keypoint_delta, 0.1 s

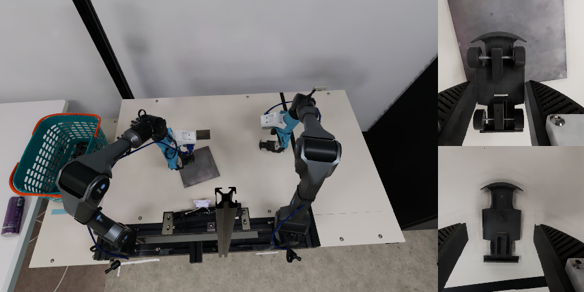R 222 873 530, -21 98 1, 9 1 100, 73. L -159 849 435, 19 98 3, 20 -1 -98, 49. Camera 1061, -1 86 50, 100 1 0

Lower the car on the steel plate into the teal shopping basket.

R500500500499500495500500504 L426486492514501543476500498
